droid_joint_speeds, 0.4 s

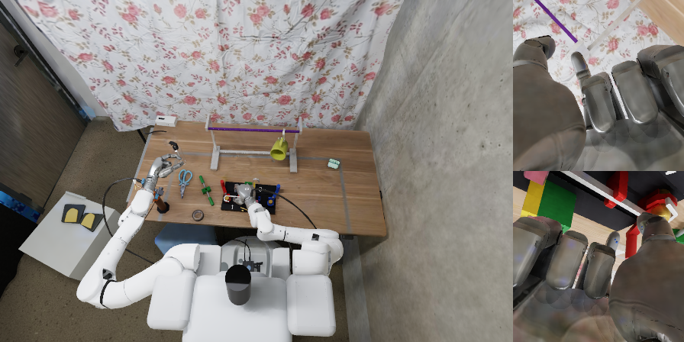R joints -29 -33 -80 -125 -43 -65 11, 443 99 78, 19 31 -93, -98 11 -16, 27, tips -61 -143 236, -58 -180 237, -29 -143 139, -8 -144 135, 11 -149 126. L joints 116 60 -44 -123 -44 -3 6, 480 342 345, 43 -84 -32, 83 51 -22, 21, tips -63 151 219, -61 181 220, -33 154 124, -12 156 120, 8 162 113. Camera -193 -43 1420, 51 2 -86, 5 -100 0

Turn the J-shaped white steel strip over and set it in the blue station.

[-0.09, 0.02, 0.08, 0.02, -0.13, 0.06, 0.09, 0.72, 0.000, 0.000, 0.000, 0.000, 0.000, 0.000, 0.000, 0.000, 0.000, 0.000, 0.000, 0.000, 0.000, 0.000, 0.000, -0.04, -0.07, -0.04, -0.09, -0.18, 0.21, -0.01, 0.75, 0.000, 0.000, 0.000, 0.000, 0.000, 0.000, 0.000, 0.000, 0.000, 0.000, 0.000, 0.000, 0.000, 0.000, 0.000]
